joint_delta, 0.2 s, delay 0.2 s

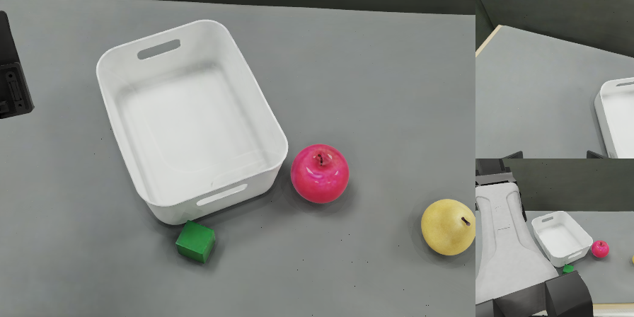R joints -1 73 72 -42 -1 0, 2 338 222, 0 73 -69, 100 0 0, 74. Camera 173 -79 717, 14 48 -86, 96 -28 0

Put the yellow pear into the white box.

R425466474489489492500
